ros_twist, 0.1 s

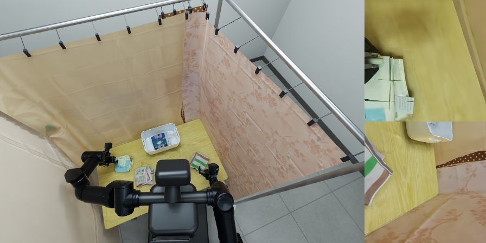R 262 -233 167, 82 11 -56, 14 -99 1, 107. L 338 495 36, 15 -15 -98, -3 -99 15, 10. Camera -88 -40 1470, 49 -1 -87, -2 -100 0

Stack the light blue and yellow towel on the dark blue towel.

right_twist: {linear: {x: 0.000, y: 0.000, z: 0.000}, angular: {x: 0.00, y: 0.00, z: 0.00}}
right_gripper: {position: 0.107}
left_twist: {linear: {x: 0.003, y: 0.014, z: 0.174}, angular: {x: -0.37, y: -0.01, z: 0.07}}
left_gripper: {position: 0.000}
